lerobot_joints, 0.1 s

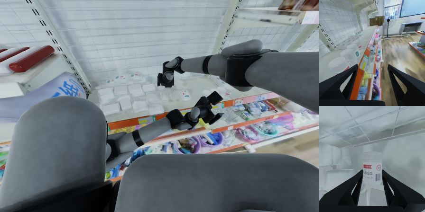R joints -76 0 -82 -42 126 30 19, 643 39 32, 47 30 -83, 12 -95 -27, 48. L joints -14 20 -61 -122 10 24 -3, 399 -226 67, 37 -91 -18, -93 -35 -13, 77. Torso joints 708. Base. Camera 64 62 434, 69 -1 -72, -1 -100 1
{"right_j1.pos": -76.0, "right_j2.pos": 0.0, "right_j3.pos": -82.4, "right_j4.pos": -41.9, "right_j5.pos": 126.2, "right_j6.pos": 29.6, "right_j7.pos": 19.2, "right_grip.pos": 54, "left_j1.pos": -14.0, "left_j2.pos": 20.2, "left_j3.pos": -61.0, "left_j4.pos": -122.3, "left_j5.pos": 9.8, "left_j6.pos": 24.3, "left_j7.pos": -3.4, "left_grip.pos": 86, "t1.pos": 708.1, "forward.pos": 0.0, "left.pos": 0.0, "turn_left.pos": 0.0}

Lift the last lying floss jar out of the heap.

{"right_j1.pos": -77.4, "right_j2.pos": 2.9, "right_j3.pos": -83.4, "right_j4.pos": -47.1, "right_j5.pos": 127.4, "right_j6.pos": 28.6, "right_j7.pos": 19.2, "right_grip.pos": 33, "left_j1.pos": -14.0, "left_j2.pos": 20.2, "left_j3.pos": -61.0, "left_j4.pos": -122.3, "left_j5.pos": 9.8, "left_j6.pos": 24.3, "left_j7.pos": -3.4, "left_grip.pos": 87, "t1.pos": 708.1, "forward.pos": 0.0, "left.pos": 0.0, "turn_left.pos": 0.0}
